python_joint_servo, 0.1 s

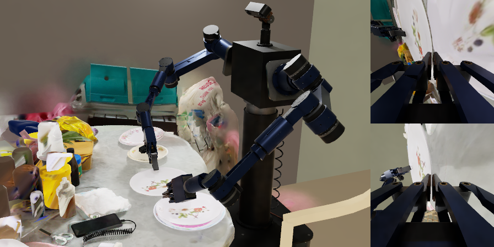R joints 161 -86 44 -13 28 -4, 507 148 81, 9 86 -50, -7 -50 -87, 2. L joints 39 28 -60 -1 -62 39, 534 382 84, 17 -81 -56, 2 58 -82, 3. Camera 935 1678 851, -32 -88 -34, -94 34 0
right.servo_j([2.809, -1.498, 0.775, -0.220, 0.486, -0.063])
right.gripper.move(0.002)
left.servo_j([0.672, 0.484, -1.052, -0.019, -1.083, 0.689])
left.gripper.move(0.003)

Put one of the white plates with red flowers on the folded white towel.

right.servo_j([2.805, -1.469, 0.784, -0.212, 0.502, -0.086])
right.gripper.move(0.000)
left.servo_j([0.653, 0.498, -1.062, -0.005, -1.054, 0.669])
left.gripper.move(0.000)
